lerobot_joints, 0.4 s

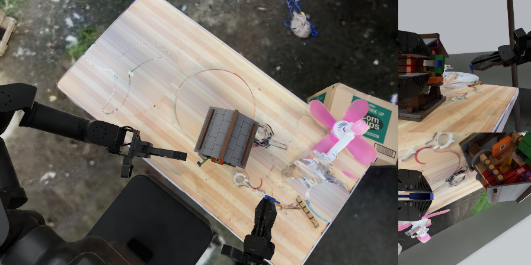R joints 50 -69 -4 -135 3 13 -19, 416 -253 133, 91 31 -28, 40 -45 80, 13. L joints -86 69 -137 -117 -35 2 42, 358 76 128, 48 -88 1, 1 -1 -100, 28. Camera 342 -12 985, 14 11 -98, 62 -78 0
{"right_j1.pos": 50.3, "right_j2.pos": -68.9, "right_j3.pos": -4.0, "right_j4.pos": -134.8, "right_j5.pos": 3.4, "right_j6.pos": 13.4, "right_j7.pos": -19.3, "right_grip.pos": 12, "left_j1.pos": -86.0, "left_j2.pos": 69.4, "left_j3.pos": -136.8, "left_j4.pos": -117.0, "left_j5.pos": -34.9, "left_j6.pos": 1.9, "left_j7.pos": 42.4, "left_grip.pos": 26}

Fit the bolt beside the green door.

{"right_j1.pos": 46.7, "right_j2.pos": -64.2, "right_j3.pos": -3.0, "right_j4.pos": -128.3, "right_j5.pos": -6.3, "right_j6.pos": -4.5, "right_j7.pos": -16.2, "right_grip.pos": 0, "left_j1.pos": -86.0, "left_j2.pos": 69.4, "left_j3.pos": -136.8, "left_j4.pos": -117.0, "left_j5.pos": -34.9, "left_j6.pos": 1.9, "left_j7.pos": 42.4, "left_grip.pos": 26}
